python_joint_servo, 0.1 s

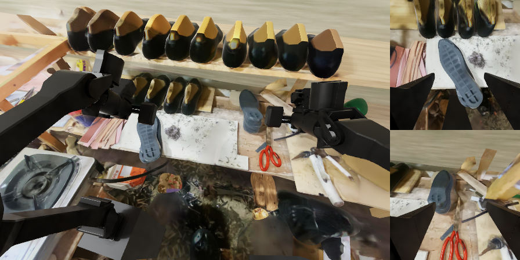R joints 22 93 66 -11 10 7, 443 -165 175, 78 13 -61, 17 -99 1, 86. L joints 3 73 63 -52 0 0, 307 327 176, 48 2 -88, 6 -100 0, 86. Camera 3 36 591, 58 16 -80, 26 -97 -1
right.servo_j([0.382, 1.627, 1.150, -0.196, 0.174, 0.125])
right.gripper.move(0.086)
left.servo_j([0.050, 1.270, 1.097, -0.900, -0.003, -0.004])
left.gripper.move(0.086)

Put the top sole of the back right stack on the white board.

right.servo_j([0.457, 1.823, 1.218, -0.033, 0.184, 0.138])
left.servo_j([0.208, 1.193, 1.001, -0.754, 0.238, 0.340])
